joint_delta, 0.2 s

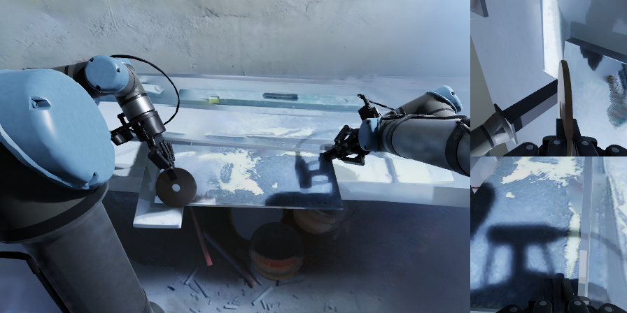R joints -90 -120 -109 -52 138 -104, 534 -238 770, -11 76 -64, 99 14 0, 10. L joints -76 -117 -96 -107 74 -80, 433 200 814, -64 -43 -64, 70 1 -71, 7. Camera 80 0 1477, 53 5 -85, 5 -100 -3

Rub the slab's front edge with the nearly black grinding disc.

R500499500499498501501 L485500500504489490493
